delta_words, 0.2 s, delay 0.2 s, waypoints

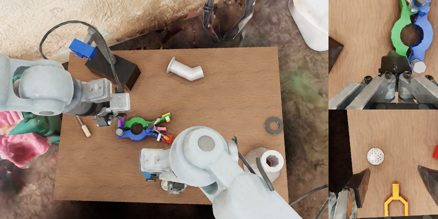R -69 797 55, -23 97 -1, 2 1 100, 65. L -198 806 206, 27 96 6, 9 4 -100, 0. Camera 967, -11 96 26, 99 11 0

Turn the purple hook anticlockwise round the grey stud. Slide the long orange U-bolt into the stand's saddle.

R right 49 up 2 near 7 tipaway 0 close 1 L left 1 away 1 tipaway 0
